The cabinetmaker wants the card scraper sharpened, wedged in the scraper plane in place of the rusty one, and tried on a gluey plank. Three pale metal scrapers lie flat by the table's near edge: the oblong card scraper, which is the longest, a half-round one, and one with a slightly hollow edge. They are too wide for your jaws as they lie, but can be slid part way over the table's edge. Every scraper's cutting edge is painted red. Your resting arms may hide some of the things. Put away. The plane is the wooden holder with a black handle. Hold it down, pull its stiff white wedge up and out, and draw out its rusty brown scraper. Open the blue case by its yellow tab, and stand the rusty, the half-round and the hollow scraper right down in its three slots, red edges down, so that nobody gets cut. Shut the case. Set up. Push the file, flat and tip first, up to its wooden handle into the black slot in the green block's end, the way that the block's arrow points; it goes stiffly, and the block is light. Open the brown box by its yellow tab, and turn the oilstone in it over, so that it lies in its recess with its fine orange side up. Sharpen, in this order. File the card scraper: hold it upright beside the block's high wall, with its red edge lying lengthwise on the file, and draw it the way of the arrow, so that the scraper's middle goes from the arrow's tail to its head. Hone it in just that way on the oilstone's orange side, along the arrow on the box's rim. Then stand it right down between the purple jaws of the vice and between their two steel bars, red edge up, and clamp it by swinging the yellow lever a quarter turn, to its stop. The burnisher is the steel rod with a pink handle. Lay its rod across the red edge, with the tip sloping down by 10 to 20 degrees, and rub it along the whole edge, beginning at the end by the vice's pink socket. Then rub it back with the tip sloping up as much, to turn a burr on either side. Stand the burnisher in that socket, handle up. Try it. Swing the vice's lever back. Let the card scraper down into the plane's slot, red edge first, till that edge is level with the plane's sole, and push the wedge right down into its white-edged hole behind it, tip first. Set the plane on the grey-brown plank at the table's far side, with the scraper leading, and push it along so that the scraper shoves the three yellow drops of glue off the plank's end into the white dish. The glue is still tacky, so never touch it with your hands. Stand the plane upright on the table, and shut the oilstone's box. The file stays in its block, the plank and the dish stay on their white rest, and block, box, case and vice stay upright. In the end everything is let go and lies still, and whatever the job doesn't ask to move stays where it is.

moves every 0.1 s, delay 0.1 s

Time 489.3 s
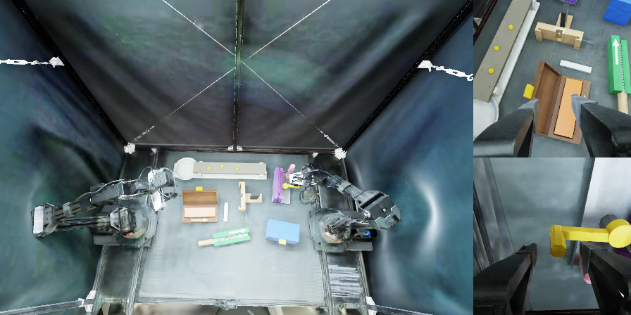C564 R580788356500600498400500503039 L444736329572565524531501405030

R504453461501504501500
R488469474501504500500
R474483492500504500500
R474491503
R474498512
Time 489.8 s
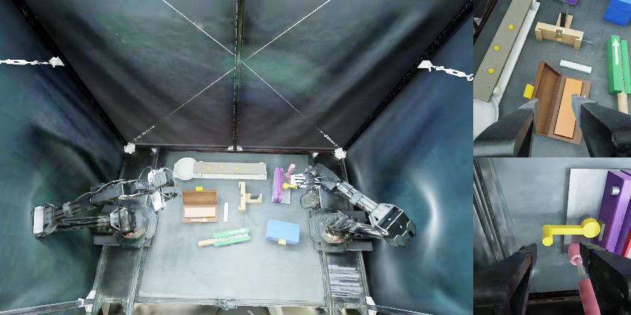C564 R576773347499600499400499509039 L444736329572565524531501405030

R470504519499502500500
R467506522
R473505517
R477505514
R479506512501501500500
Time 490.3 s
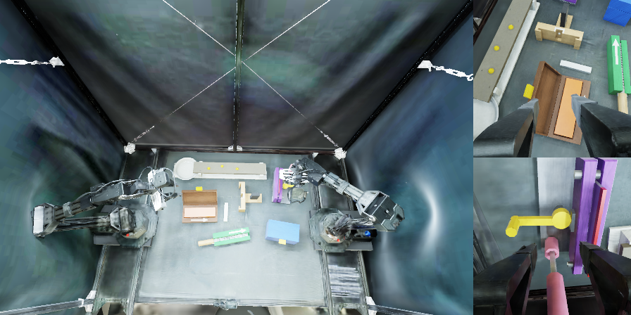C564 R565774353500600498401500511039 L444736329572565524531501405030

R480506511
R483506509
R487504509
R489503507500501501500
R491503506
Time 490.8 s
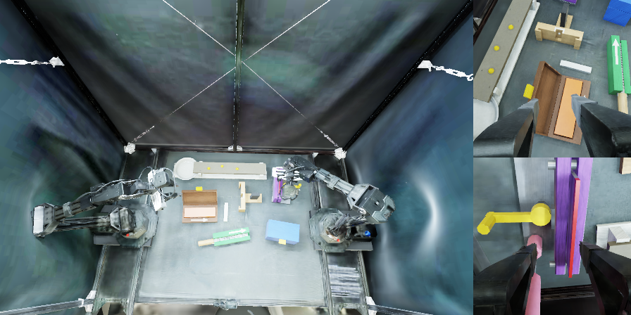C564 R558777357500600498401501512039 L444736329572565524531501405030

R490503505
R491502506
R491502505
R493501504
R495499503
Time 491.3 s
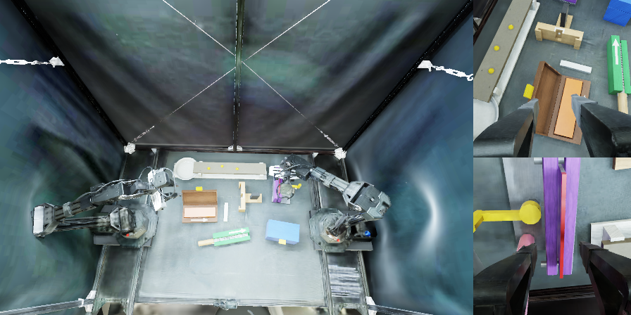C564 R555779359500600498401500512039 L444736329572565524531501405030

R496499502
R497499501
R497499501
R498498502
R498498501
R498498501
R498498501
R498499501
R498498501
R498498501
R498499501
R498499501
R498505502501501501490
R498511502501500501490
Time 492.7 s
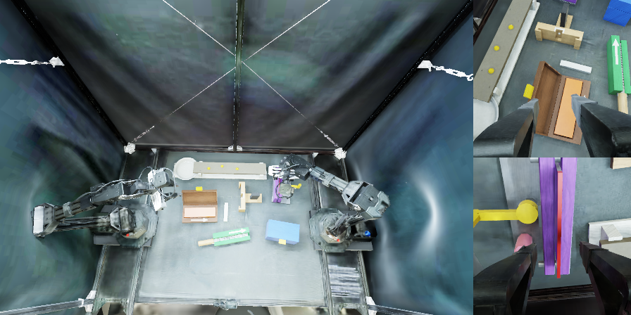C564 R554779359500600498401500512038 L444736329572565524531501405030

R499515501500500500494
R501512499
R502511498
R502510498
R501511498
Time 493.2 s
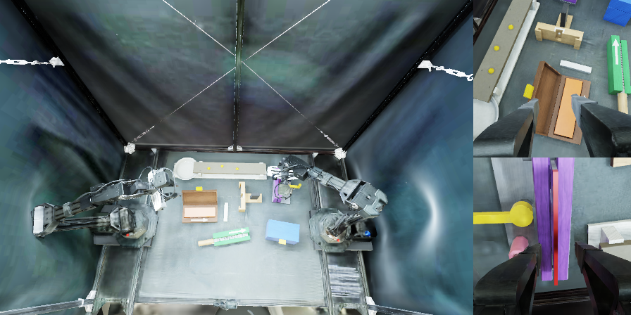C564 R554783360499600499401499513030 L444736329572565524531501405030

R501511499
R502511499
R502509499
R502507498
R502504499
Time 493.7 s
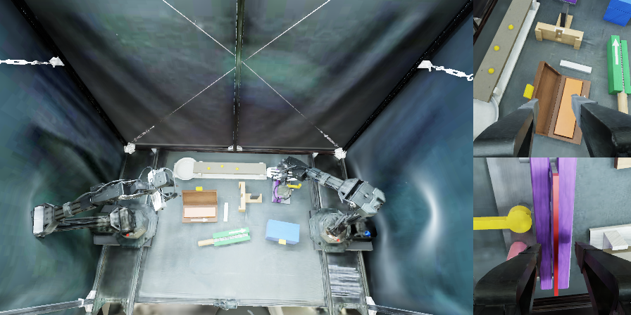C564 R553786360499600499401499513030 L444736329572565524531501405030

R502503498
R502502498
R502502498
R502502498
R502502498
R502502498
R501502499
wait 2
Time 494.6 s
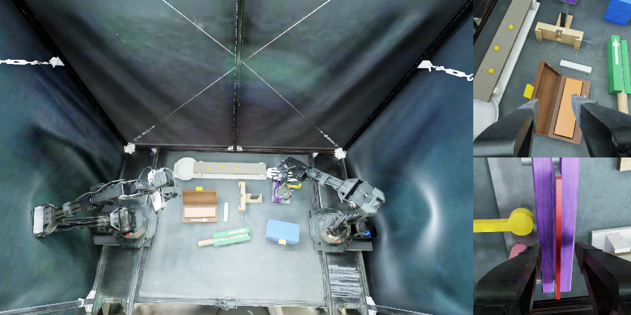C564 R554787360500600498401500513030 L444736329572565524531501405030

R500500500500499500470
R500500500500499500470
R500500500500500500482
hold
hold
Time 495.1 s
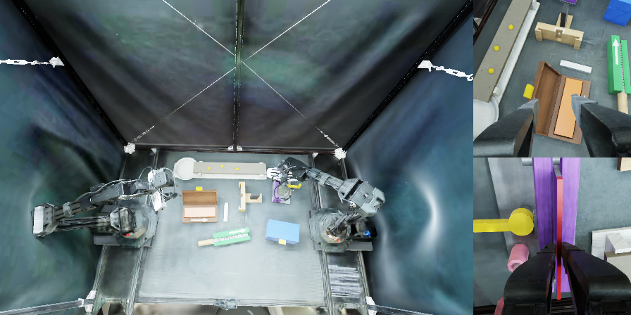C564 R554787360500600498401500512004 L444736329572565524531501405030

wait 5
R500492500 L503505503504503506500
R501483500 L505510506509506512500
R500475501 L507512507513508516500
R499470502 L509510508514508517500
R499469504 L510508508515508516500
R499469504 L510507509516509516500
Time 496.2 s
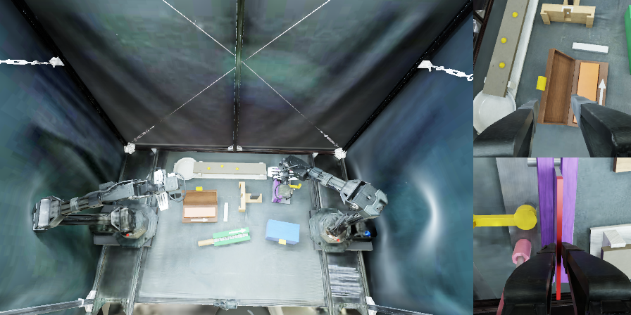C564 R554781359501600497401501512004 L445742332560575529521520404030

R498465504 L510505509516509515500
R498461503 L511503509516508515500
R491463497497507504497 L512501508517508514500
R484469491493513506497 L514500507517509514500
R479474487489517507497 L515498506518509513500
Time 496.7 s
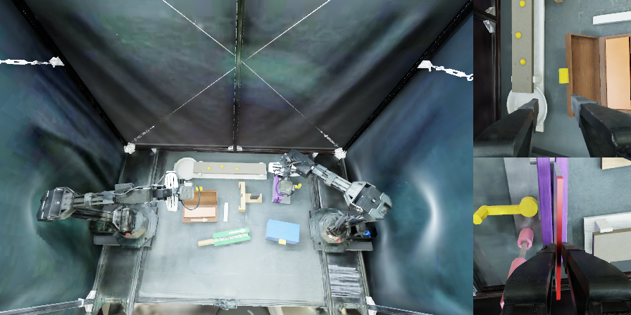C564 R553769357499600494401500516004 L449745336545579540502545410030

R477475485488517507497 L516497506518509512500
R476476485486518507497 L518495505518509512500
R475475484486517507497 L519494504519508511500
R475473483485516506497 L519491502519508510500
R476471483484516506497 L521490500520509510500
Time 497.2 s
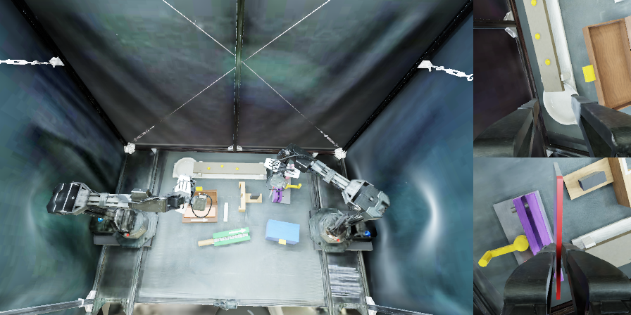C564 R544760350488596476409499541004 L456746339536575556479564426030

R476469482483515505497 L523488499520509509500
R476466482482514505497 L524487497520509509500
R479463482481512504497 L525486494520508508500
R480461481480511504497 L526485491521509507500
R481462482479510503497 L527484487521509505500
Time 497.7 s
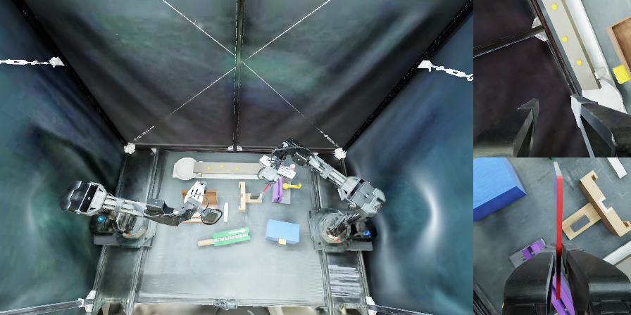C564 R534748341477586455419509558004 L466743338533562571459577452030

R481464483479509503497 L527483485521510505500
R482468484479508503497 L527482482522510504500
R481471485479508503497 L528482479522509503500
R481475487479508502497 L528481475522509502500
R481478488479508502497 L528480472521510501500
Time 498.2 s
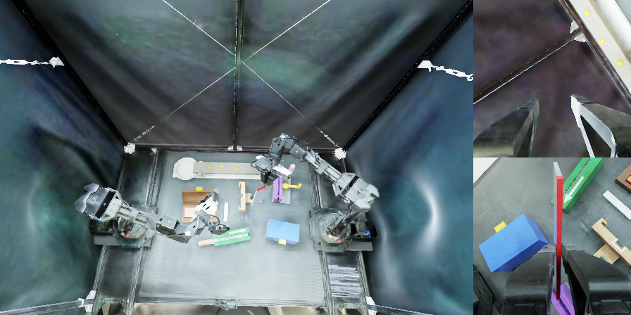C564 R527737333469568433428529563004 L479739331539541582446583485030

R482482489479508502497 L526480469521510500500
R482484490479508503497 L525480466520510499500
R488488494485505502497 L517483475514507498500
R489492494486505502497 L515483474513507497500
R488494494485505501497 L514483472514507497500
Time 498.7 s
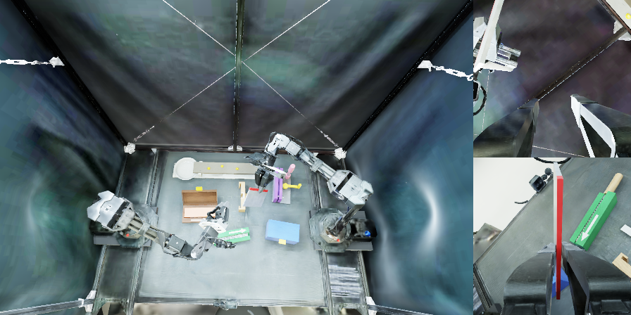C564 R520732328462547420433546559004 L490735319550520584443581515030

R488495494486505501497 L513484472513507497500
R487496495483506501497 L507486481508505497500
R485496496480507501497 L501487493503502496500
R483496499478508500497 L499488499501500497500
R483495501478508500497 L498489500501499497500
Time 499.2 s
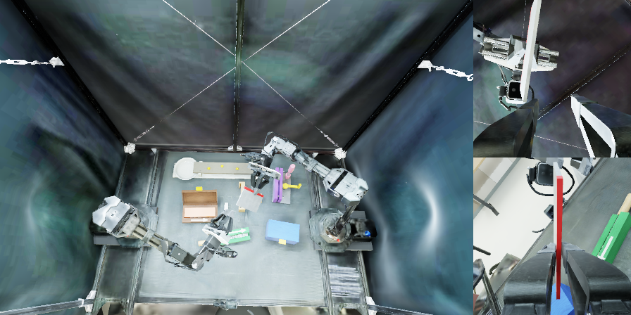C564 R515732326456527414439560551004 L494733311556509582444578530030

R485495503479508500497 L498490500500499497500
R487495504482507500497 L497490501500499497500
R489494505485507500497 L497489501500500497500
R491495505487506501497 L497490501500500497500
R492495506489506501497 L497489501500500496500
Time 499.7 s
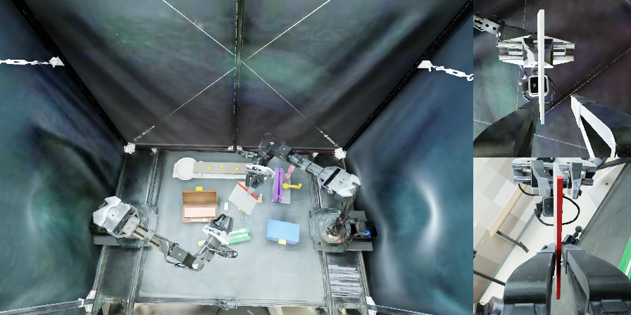C564 R509733327448505415445575538004 L494733311556509582444578530030

R492496507489505500497 L497489501500500497500
R492495507489505500497 L497490501500500497500
R495494505493504501497 L497490501500500497500
R498494503496502502497 L497490501500500497500
R500494502 L497490501500500497500
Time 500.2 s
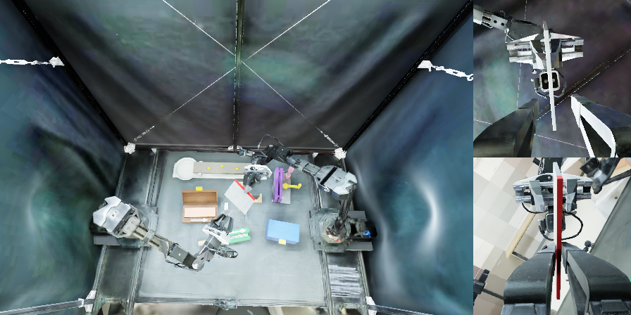C564 R506733328443495418449580531004 L494733311556509582444578530030

R500494502 L497490501500500497500
R500494502 L497490501500500497500
R501494501 L497491501499499497500
R501494501 L497492501
R501494501 L498494501
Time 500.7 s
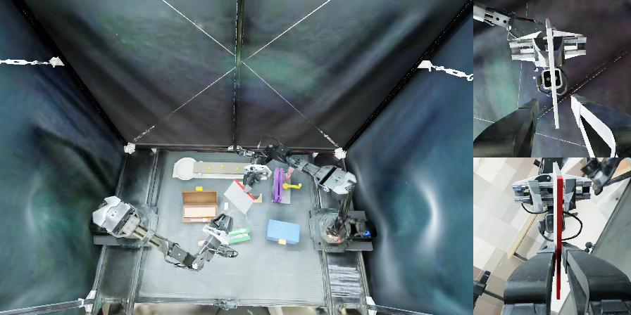C564 R506734328443494418449581530004 L494732311556508583445578530030

R501493501 L498494500
R501493501 L498494500
R501493501 L498494500
R501493501 L499495500
R501493501 L499495500
R501494501 L499495500
R500495501 L499495500
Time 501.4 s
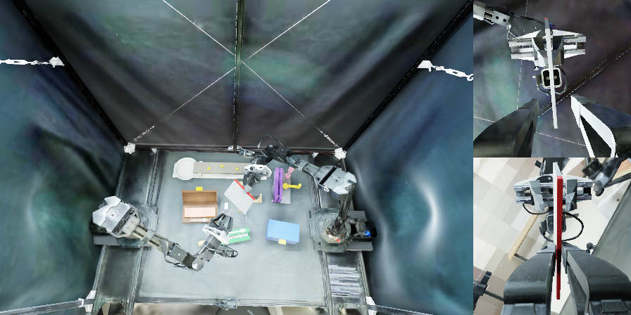C564 R506733328443493418448580529004 L494732311556507583445578530030

R500496501 L499495500
R500496500 L499495500
R500497500 L499495500
R500497500 L499495500
R500497500 L499495500
R500497500 L499495500
R501497501 L499495500
R501497500 L499495500
R500497500 L499495500
R500497500 L499495500
R500498500 L499496500
R500497500 L499497500
R501497501 L500498499
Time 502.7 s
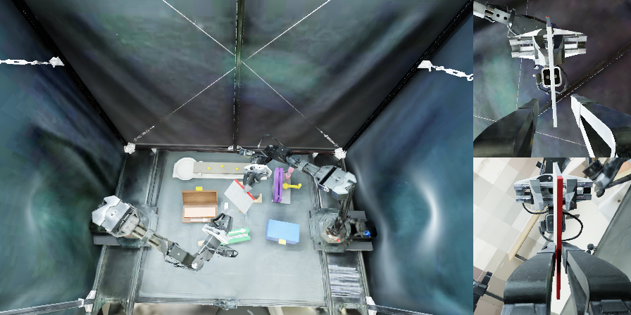C564 R506733328443493418448580529004 L494731311556507583446579529030

R500497500
R500497500
R500497500
R500497500
R500498501 L504501505
R500497500 L508502512500499499500
R500497500 L510502515
R501497501 L510503518
R500497500 L510505515
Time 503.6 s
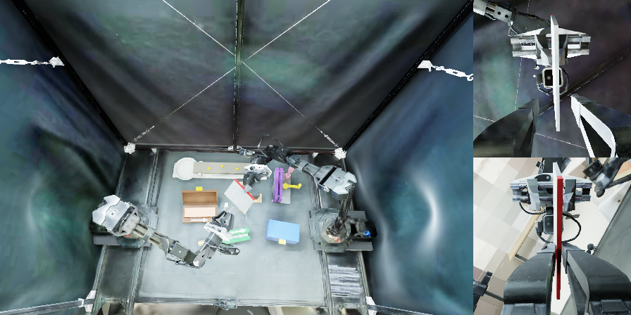C564 R506733328443493418448580529004 L496730314556507583448580528030

R500497500 L508506509
R500497500 L507506507
R500497500 L507505507
R500497500 L507506510
R500498500 L507506510
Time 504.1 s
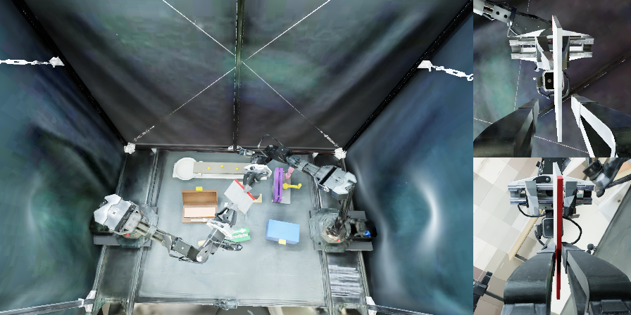C564 R506733328443493418448580529004 L498730317556507583448581528030

R500497500 L508506510
R500498500 L506506507
R500497500 L504506504
R500498501 L503506503
R500498500 L503506502
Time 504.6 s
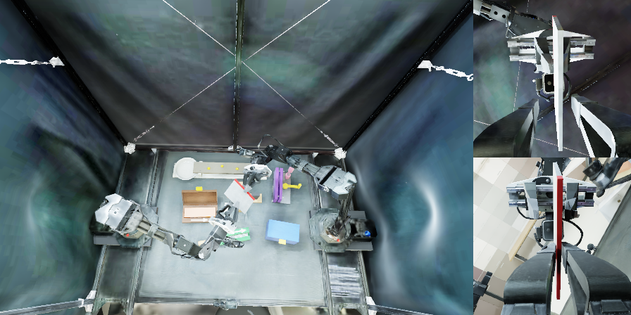C564 R506733328443493418448580529004 L499730319556507583448581528030

R500498500 L503507502
R500497500 L503506502
R500498500 L502504503
R500498500 L502503502
R500497501 L502503502
R500497500 L501504502
R500498500 L501504502
R500497500 L501504502
R500497500 L501504502
R500498500 L501504502
R500498500 L501504502
R500498500 L501503503
R500498500 L501502502
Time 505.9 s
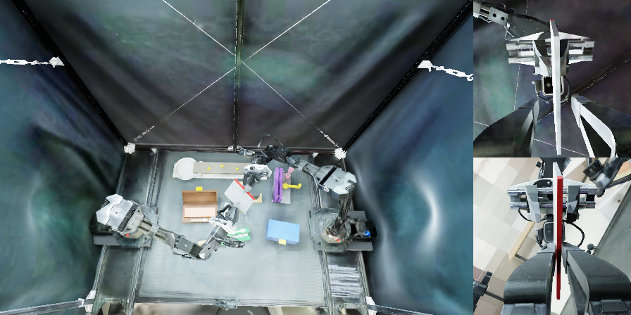C564 R506733328443493418448580529004 L500731320555507583447580528030

R500497501
R500498501
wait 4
L500500500500500500470
L500500500500500500470
L500501500500500500483
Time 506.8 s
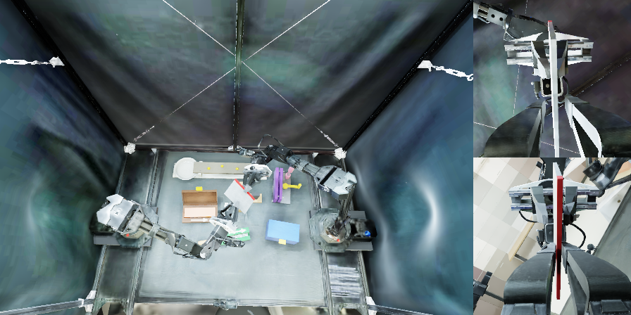C564 R506732328443493418448580529004 L500731320555507583447580529010

hold
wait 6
R500499500500501500527
R500500500500501500527
R501500500500500500520
R501503500
